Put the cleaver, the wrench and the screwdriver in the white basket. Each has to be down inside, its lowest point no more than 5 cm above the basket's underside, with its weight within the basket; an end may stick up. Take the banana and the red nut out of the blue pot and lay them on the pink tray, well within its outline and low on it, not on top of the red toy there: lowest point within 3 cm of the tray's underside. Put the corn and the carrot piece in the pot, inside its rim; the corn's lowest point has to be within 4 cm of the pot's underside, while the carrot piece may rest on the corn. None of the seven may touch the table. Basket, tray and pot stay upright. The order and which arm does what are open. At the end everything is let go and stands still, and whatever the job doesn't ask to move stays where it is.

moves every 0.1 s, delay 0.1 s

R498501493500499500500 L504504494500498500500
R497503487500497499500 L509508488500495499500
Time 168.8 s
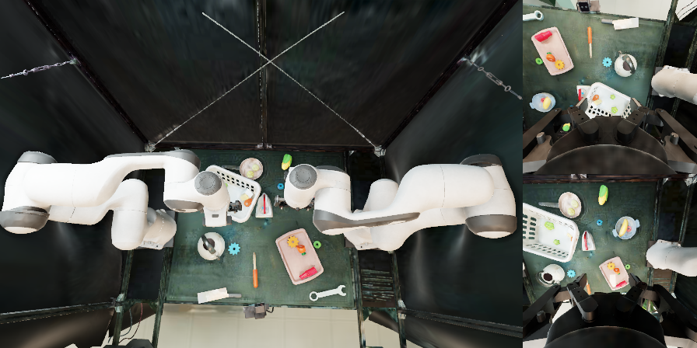C569 R522763313503600500600497493085e640686303 L456769312499600500400499494085e339686307

R498507467500493499500 L512520469500488498494
R498510448500488498500 L515532451500481498494
R500516427500483499500 L514547432500473500491
R503521414500479500500 L512557421500468501494
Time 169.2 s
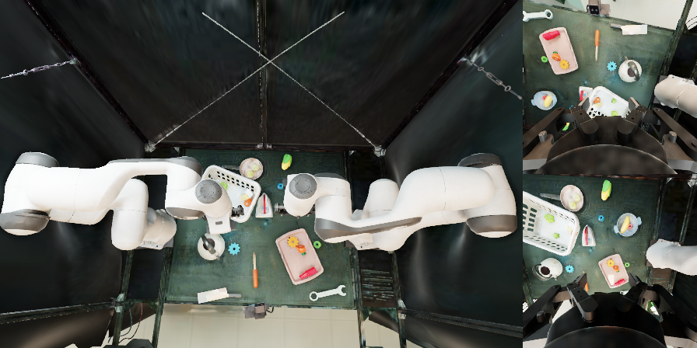C569 R522763305503600501600497500085e640686304 L460773304502600500402502483078e341685305

R505524407499476503500 L510562416499462502490
R507526406499475504500 L509564416499458502494
R510526407498473503500 L507564416498454502490
R512526409499472501500 L505564417498451502494
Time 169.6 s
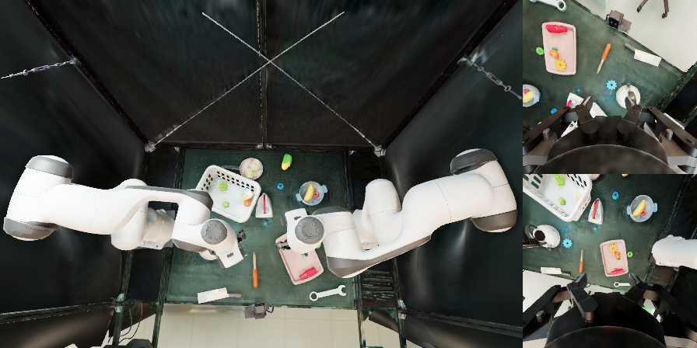C569 R524769274499600502596501528085e638685307 L463790277503600502418503443065e354681300

R518527411499469499500 L502563418497449503489
R513522438499478498500 L503547440497462503493
R516521437499476497500 L504544443497462503495
R508513459499484497500 L506532461497471503500
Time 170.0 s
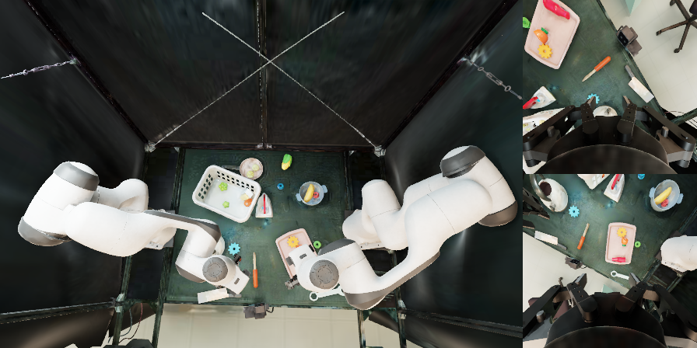C569 R530775252497600502586501552085e633683308 L462805256502600501448502415054e370679296

R517515448499479497500 L505540455498470502494
R514512462499484498500 L503533464499478502494
R524516448499479498500 L500541456499477502500
R518513461499484498500 L500535462498481502500
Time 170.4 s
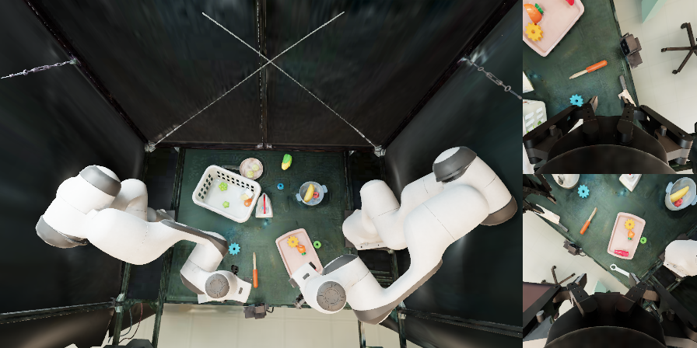C569 R534778240497600502575501566085e629682308 L462814246502600502471503404048e383680295

R531517452499479497500 L499546463497477502494
R541520444499475497500 L498557464497472503494
R556524437499471497500 L497556474497477503500
R566526435499470497500 L495551481497484504500
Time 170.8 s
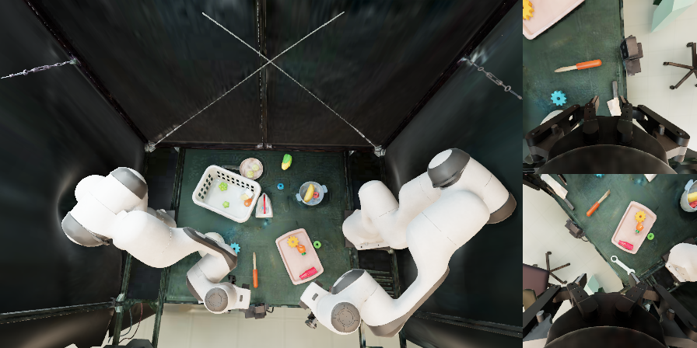C569 R545782226497600501558501581085e626681307 L462825238504600502494503400042e398683296

R573527439499471497500 L495536490497491504500
R575526443499472497500 L497521496498495503500
R569524451499476497500 L499510497499497501500
R563522456500479497500 L500504497
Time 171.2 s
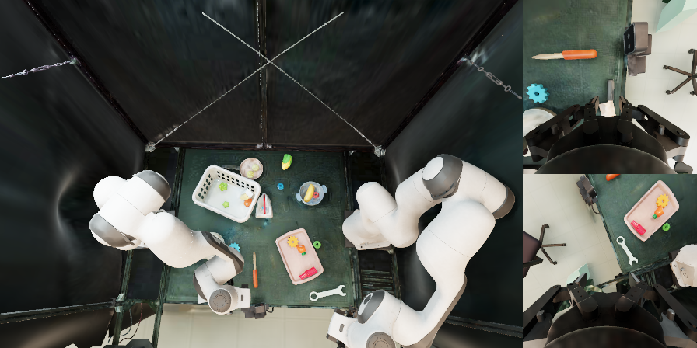C569 R568789209497600500533501594085e623680306 L460833237499600500500500400042e409687296

R547518468500485497500 L500502496
R534514477500490497500 L500503496
R518510487500495497500 L500503497
R508507494500498497500 L500503497
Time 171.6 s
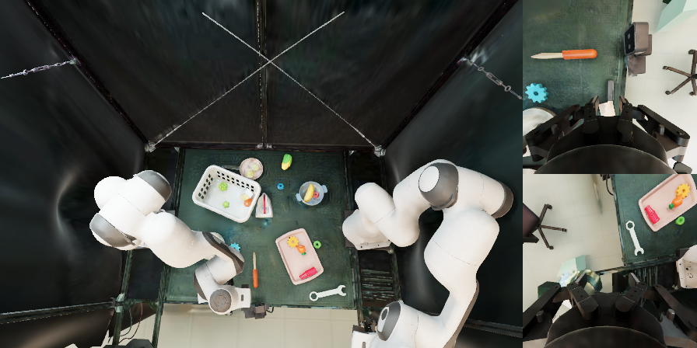C569 R580792203498600500521500598085e621680304 L460833236500600500501500400042e409687296

R503505496 L500503498
R502504497 L500503498
R502503497 L500503499
R502503497 L500502499
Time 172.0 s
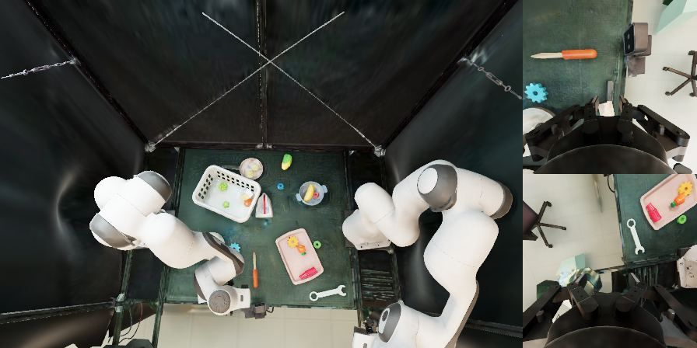C569 R581793202498600501520500598085e620680303 L460834236500600501501501400042e409687296

R502503497
R502503498
R501502499
R501500499
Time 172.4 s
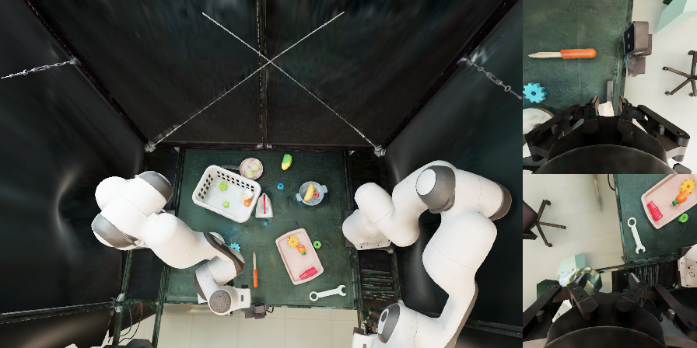C569 R581794202500600500520500598085e619679302 L460834236500600500502500400042e410687296

hold
hold
hold
hold
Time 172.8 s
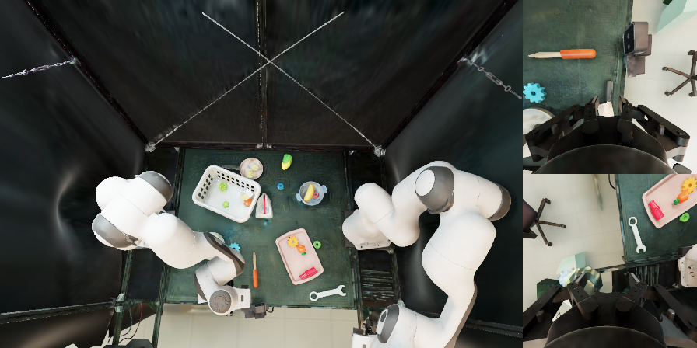C569 R581794201500600500520500598085e619679302 L460834236500600500502500400042e410687296

hold
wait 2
L498508500500502500500
L497516500500504500500
L497524500500503500500
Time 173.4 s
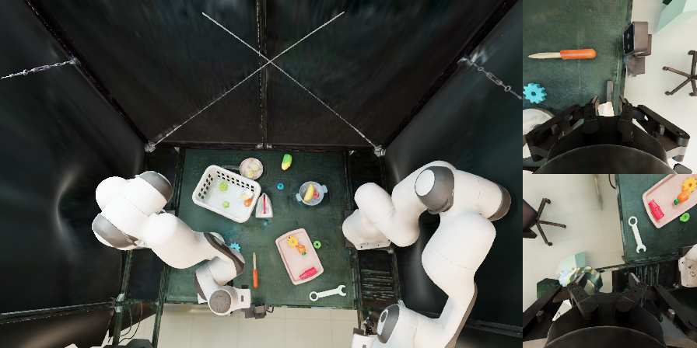C569 R581794201500600500520500598085e619679302 L460835236501600501499501400042e411688295

L496529499
L497525499
L498518497
L501510497
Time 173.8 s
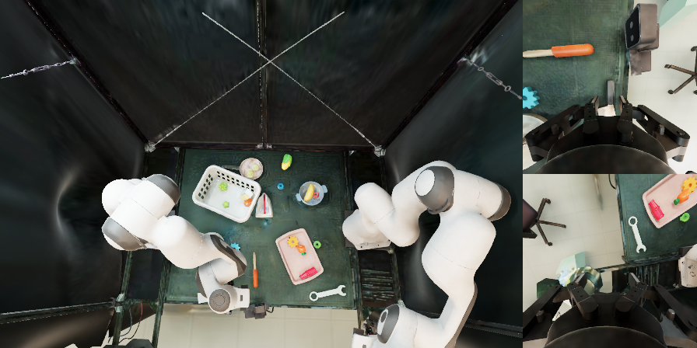C569 R581794201500600500520500598085e619679302 L459842236500600501498501400042e415690294

L502504497
L503501497
L502501498
L501501498500499500460
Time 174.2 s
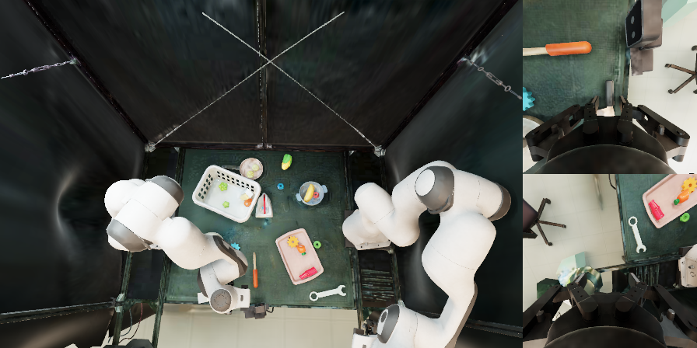C569 R581794201500600500520500598085e619679302 L459843236500600500498500400042e417692294

L501501499500500500460
R500501502 L500501499500500500461
R500501502 L500501500500500500470
R500501502 L500500500500500500479
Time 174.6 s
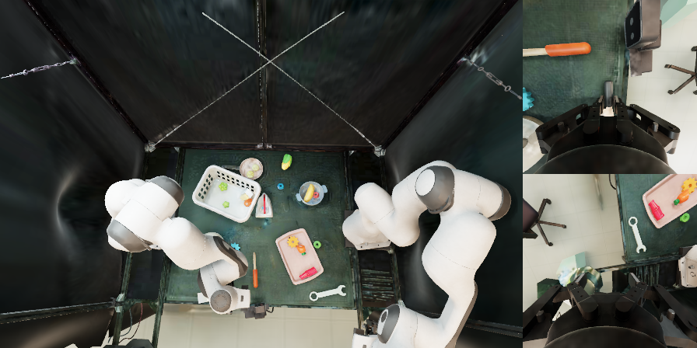C569 R581794201500600500520500598085e619679302 L459843236500600500498500400017e417692293

R500501502 L500500500500500500483
R500501502 L500500500500500500483
L500500500500500500483
hold
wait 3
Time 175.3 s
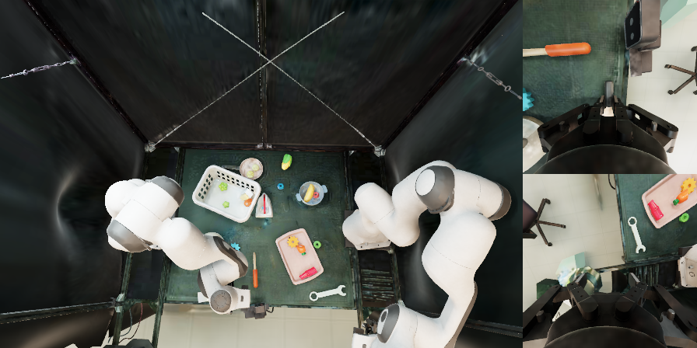C569 R581794202500600500520500598085e619679302 L459843236500600500498500400017e416691294

L498494502
L496488503
L495469504499501500490
L495450505499503501490
L496426511500507500490
L497410519502510499490
L499405536503513497490
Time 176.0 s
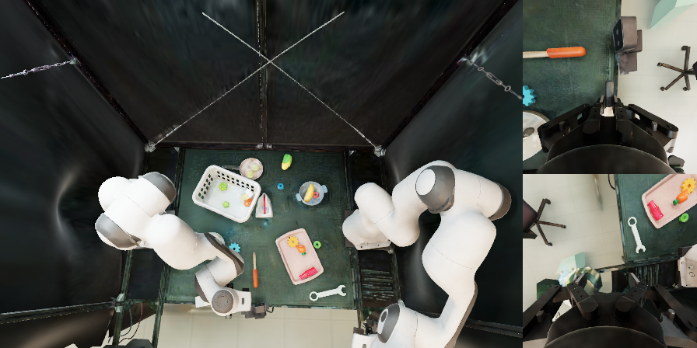C569 R581794202500600500520500598085e619679302 L460828231496600494496494400017e404686295

L499407549503515496490
L502425570503517496490
L505443585502518497490
L507467596500517498490
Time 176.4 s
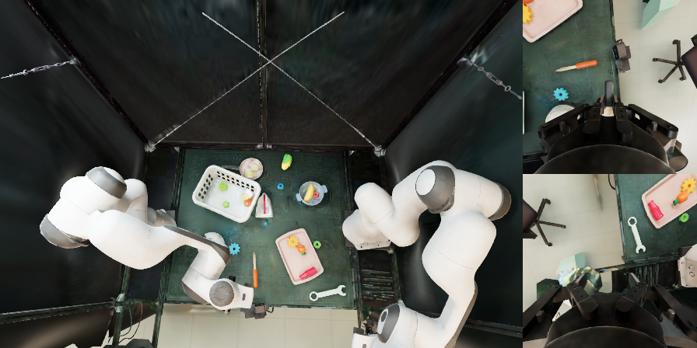C569 R581794202500600500520500598085e619679302 L464804244498600496481496402017e379679295

L507484598499516500490
L503495597498516501490
L499499595498516502490
L496499593497516502490
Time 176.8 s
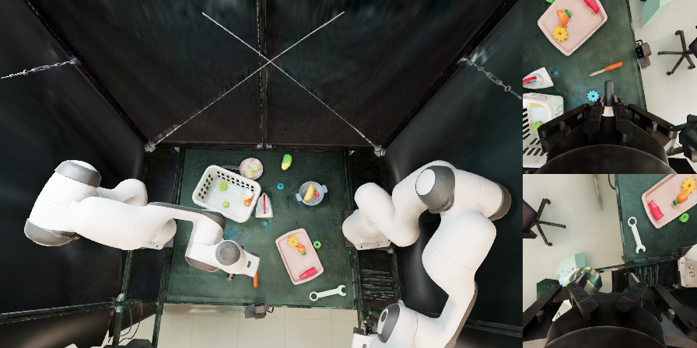C569 R581794202500600500520500598085e619679302 L469800272499600495467495406017e369679298

L494497592497516501490
L492495592498516500490
L490494591498516500490
L489494590498515500490
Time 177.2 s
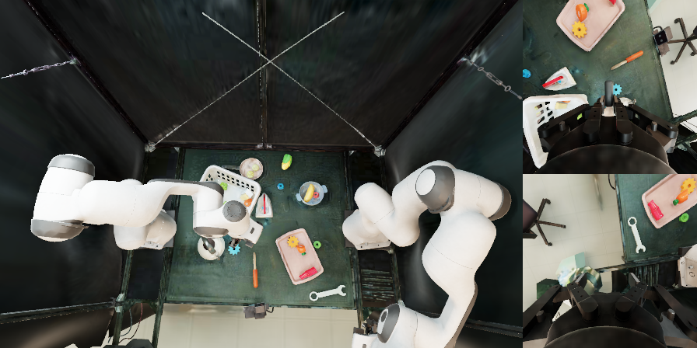C569 R581794202500600500520500598085e619679302 L470800297497600492456492410017e369678301

L490495589498515500490
L490504587498515501490
L492513585497516501490
L495537565497516502490
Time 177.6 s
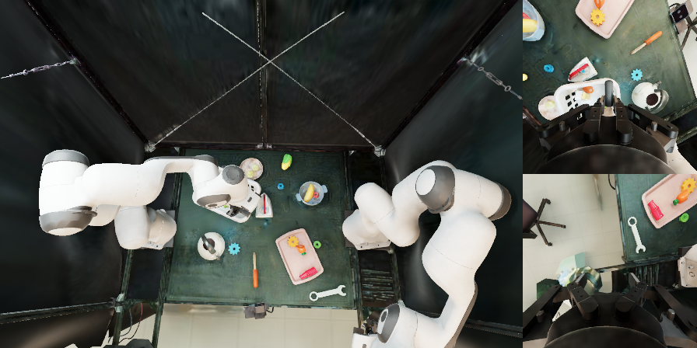C569 R581794202500600500520500598085e619679302 L468800328498600491444492417017e372678306

L498558548497515502490
L499575521497512502490
L498583503498508502490
L496576493498505501490
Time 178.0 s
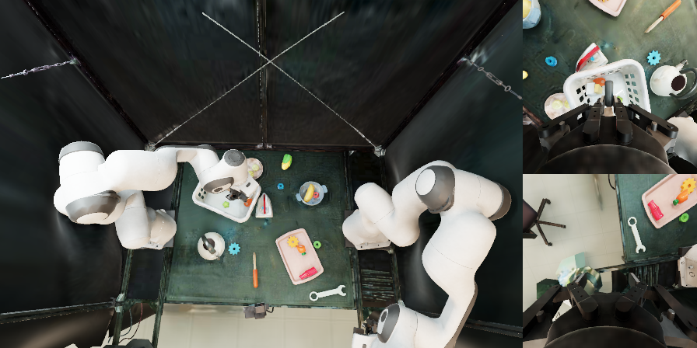C569 R581794202500600500520500598085e619679302 L467816340496599490436490424017e385679312

L494565489498503500490
L494546488498503500490
L495532489498502499490
L495516491498502499490
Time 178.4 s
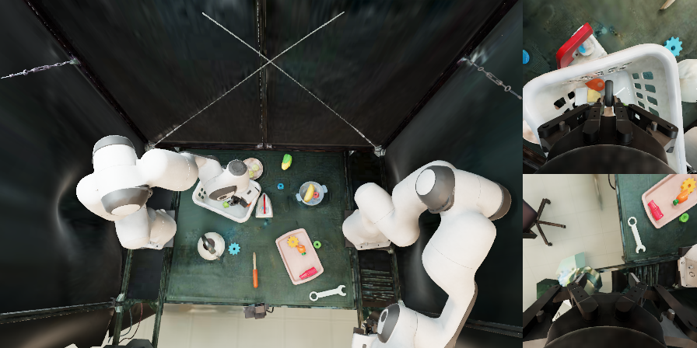C569 R581794202500600500520500598085e619679302 L465834339494599490435488425017e400682317

L494506492498502498490
L494501493
L495499493
L495499493
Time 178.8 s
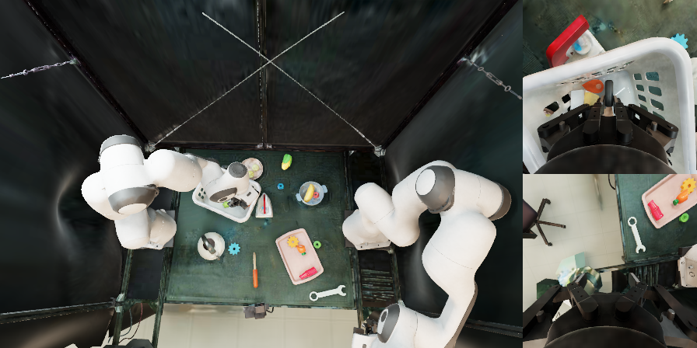C569 R581794202500600500520500598085e619679302 L465836338494599490435488425017e402683318

L495499493
L495499493
L495499493
L495498494
L496498496
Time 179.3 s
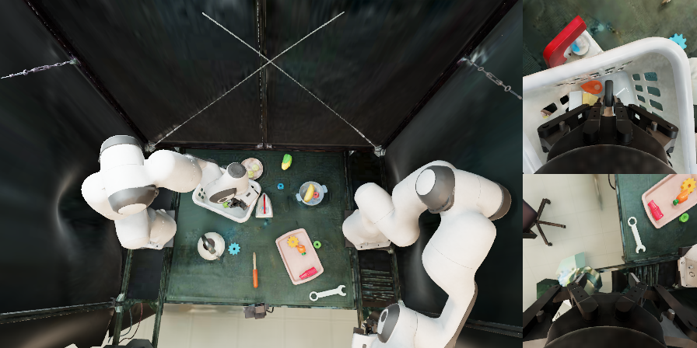C569 R581794202500600500520500598085e619679302 L465836337495599489434488426017e402683318

L497497498
L498496500
L499496502
L500497502
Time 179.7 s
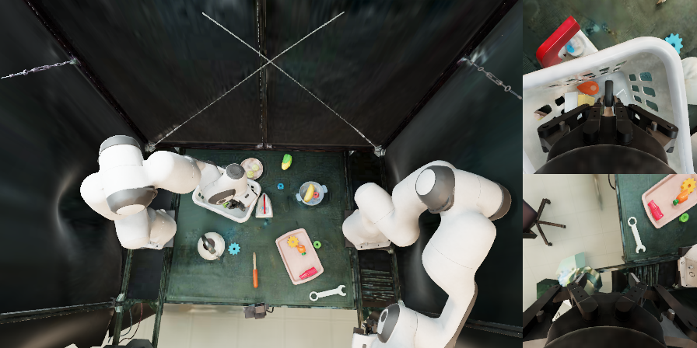C569 R581794202500600500520500598085e619679302 L464836336495599489434488426017e401683317

L501498502
hold
hold
hold
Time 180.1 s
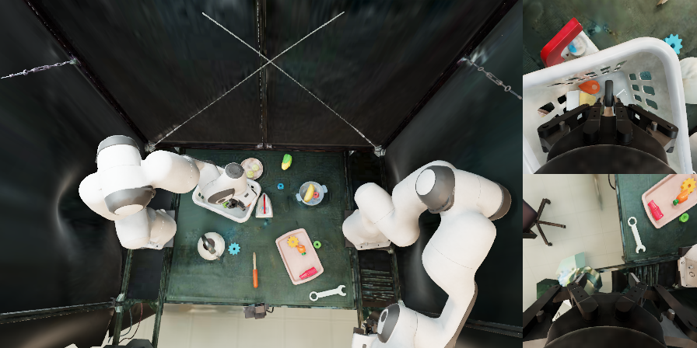C569 R581794202500600500520500598085e619679302 L464835336496599489434489426017e401683317

hold
L500501500500500501514
L500500500500500501511
L500500500500500501511
hold
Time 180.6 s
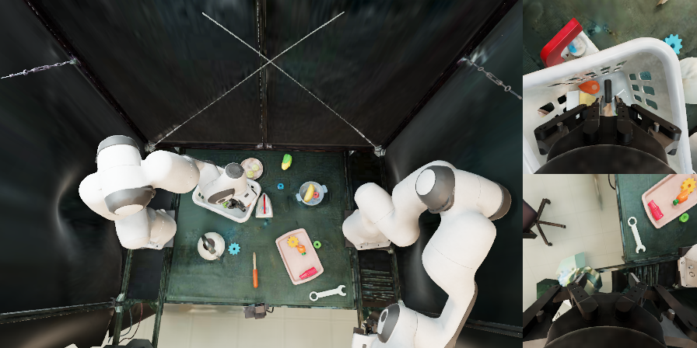C569 R581794202500600500520500598085e619679302 L464835336496599489434489426028e401683317

L498494500
L496488500
L497469503
L498451505
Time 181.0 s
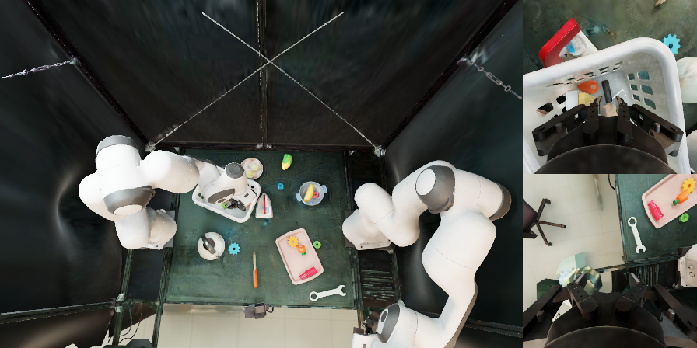C569 R581794202500600500520500598085e619679302 L463834336495599488433487427028e397682316

L503429508501503499500
L508414510502506498500
L534425511502516496504
L558443511502525495500
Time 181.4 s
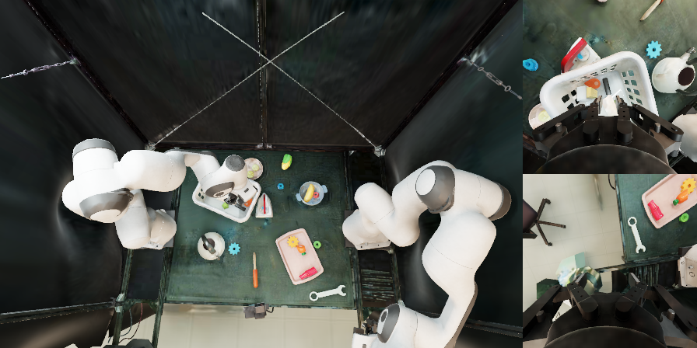C569 R581794202500600500520500598085e619679302 L466814338495599489428489431029e387679313

L581472511502529496505
L596496509501529498500
L603514507501531500500
L605524507501533500500
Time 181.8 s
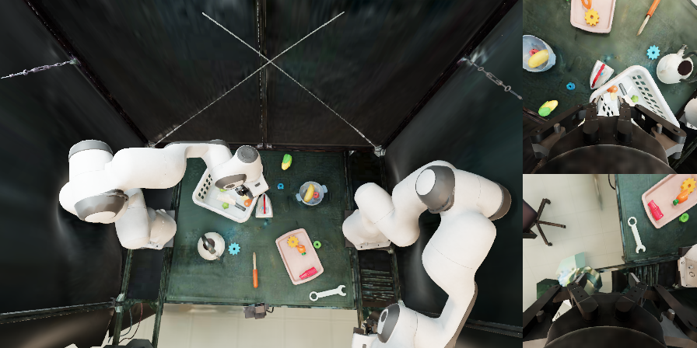C569 R581794202500600500520500598085e619679302 L488802341500600493411497454034e391680314

L606528509502535501505
L605526510502536500505
L606524510503535500506
L606523510503534500500
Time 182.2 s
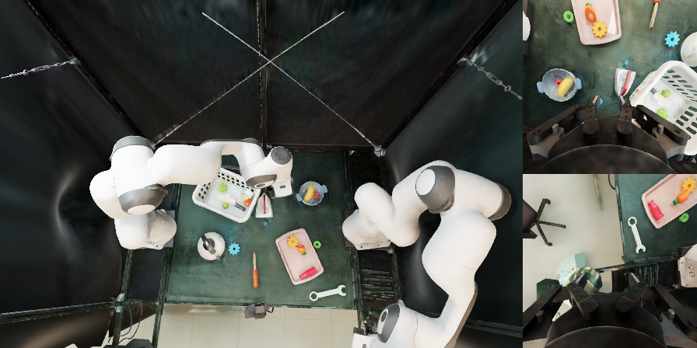C569 R581794202500600500520500598085e619679302 L515807344500600495401499487040e413690320

L603532509503534500500
L600542509503536500500
L580556507503533500505
L561566505503531500505
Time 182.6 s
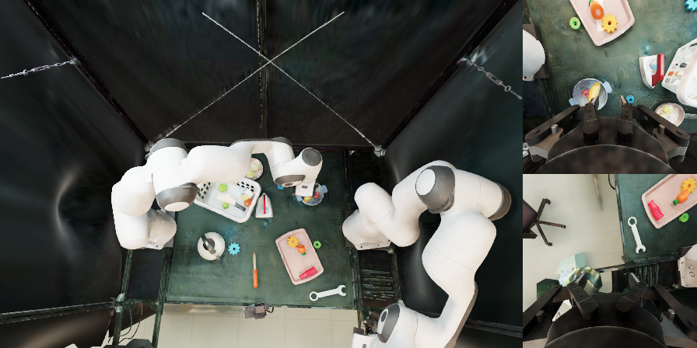C569 R581794202500600500520500598085e619679302 L540814347500600498402501521044e431704325

L538560502502521500500
L523548500502513500500
L514528499502507499500
L509512499502504498500
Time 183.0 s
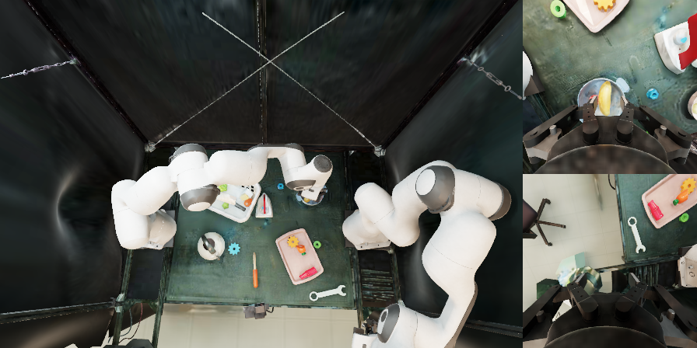C569 R581794202500600500520500598085e619679302 L546830348498600498407499537047e440716327

L508503498502503498500
L508501498502502498500
L507502498
L506502498
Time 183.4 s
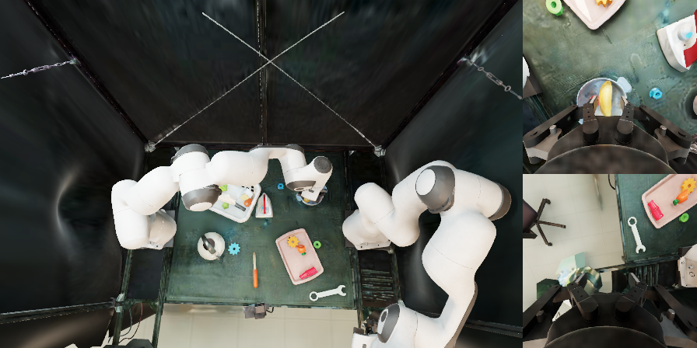C569 R581794202500600500520500598085e619679302 L547830348499600499407499538047e441717327

L506502497
L506502497
L505503497
L504503498
L502503500
L501503502
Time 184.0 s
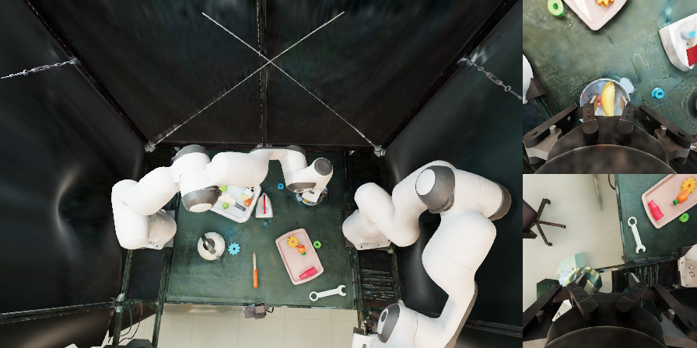C569 R581794202500600500520500598085e619679302 L548830346500600499408500539047e441717327

L500503503
L500503503
L501502501
hold
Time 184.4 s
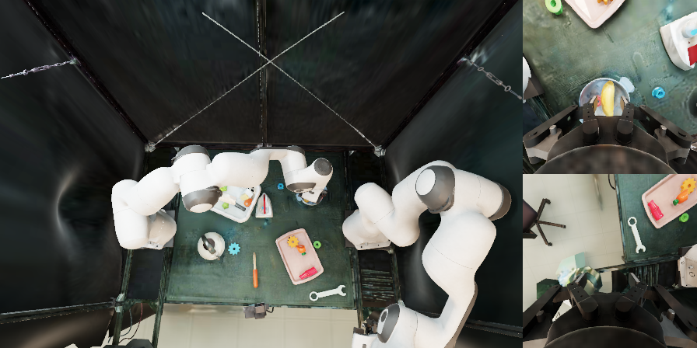C569 R581794202500600500520500598085e619679302 L548831347500600500408500539047e442718327

hold
hold
hold
hold
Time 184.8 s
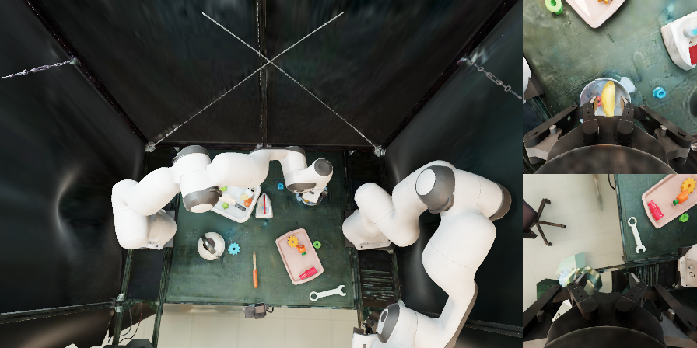C569 R581794202500600500520500598085e619679302 L548831347500600500408500539047e442718327

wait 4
L503504500500502500500
L506508500500505500500
L506516500500505500500
L505523499500504500500
L503524499
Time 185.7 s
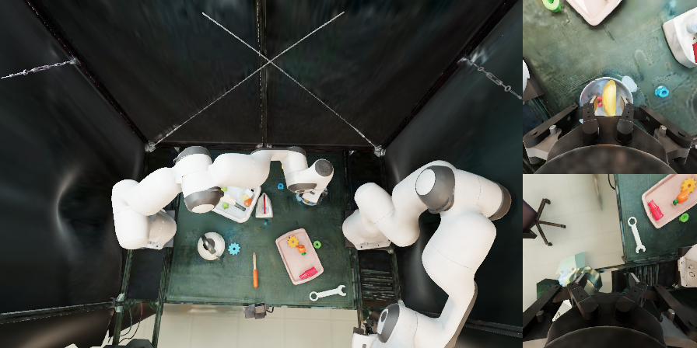C569 R581794202500600500520500598085e619679302 L549834347500600500409499541047e443720327

L502522499
L501515500
L501509500
L501503501
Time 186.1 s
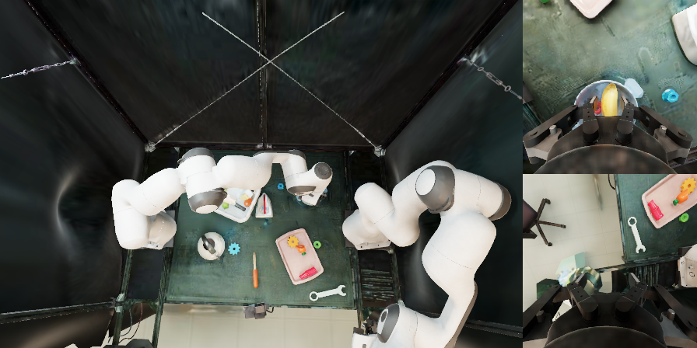C569 R581794202500600500520500598085e619679302 L549840347499600500409499542047e445723327

hold
hold
hold
hold
hold
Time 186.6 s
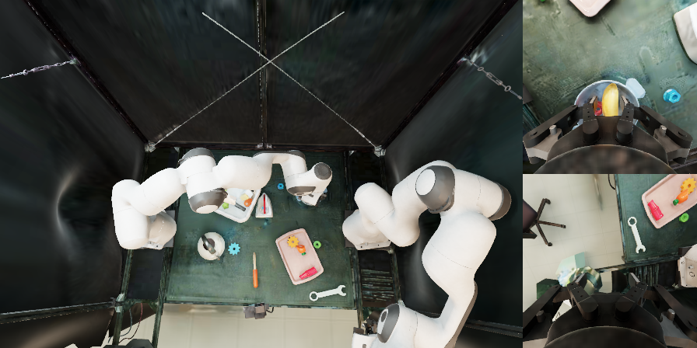C569 R581794202500600500520500598085e619679302 L549840347500600500409500542047e445724327

L500500501500501500460
L499500500500500500460
L499500500499500500460
L499500500499500500465
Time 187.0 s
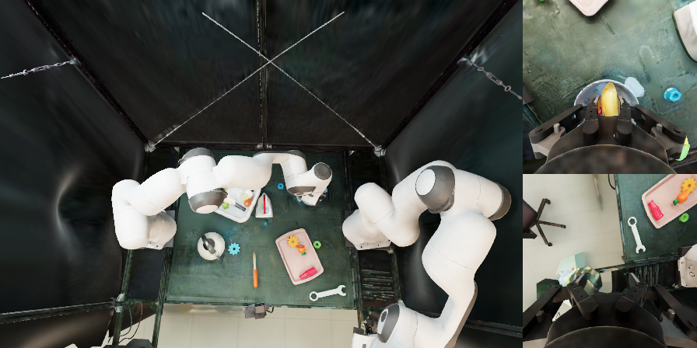C569 R581794202500600500520500598085e619679302 L550840347500600500410500543032e445724327

L499500500499500500468
L499500500499500500468
L499500500499500500468
L495494499
L491487498
L491466498
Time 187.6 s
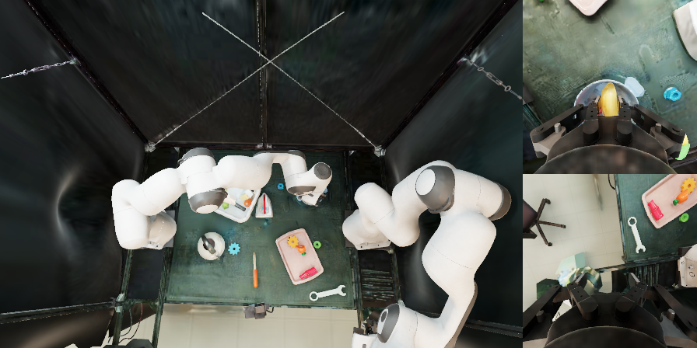C569 R581794202500600500520500598085e619679302 L549840347500600500410500543032e445723327

L491446497
L485441473499491501490
L478443448499483502490
L470460422499478502490
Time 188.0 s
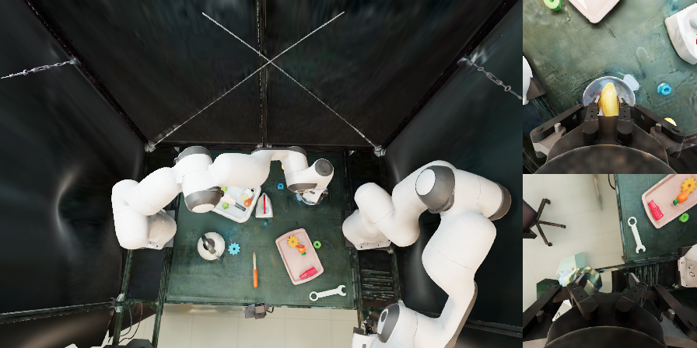C569 R581794202500600500520500598085e619679302 L550828345502600501408502539032e442717325

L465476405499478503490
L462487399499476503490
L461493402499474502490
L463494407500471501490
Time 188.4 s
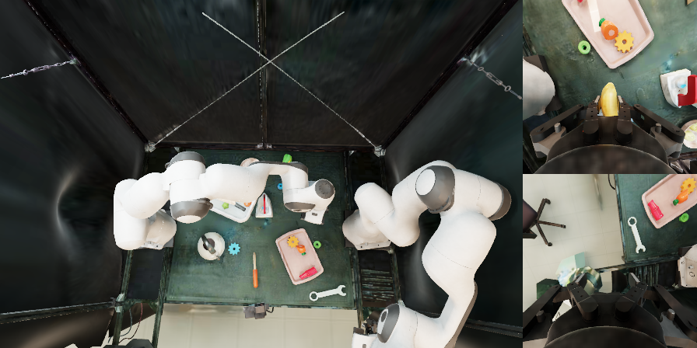C569 R581794202500600500520500598085e619679302 L545823316500600500402500519032e437709315

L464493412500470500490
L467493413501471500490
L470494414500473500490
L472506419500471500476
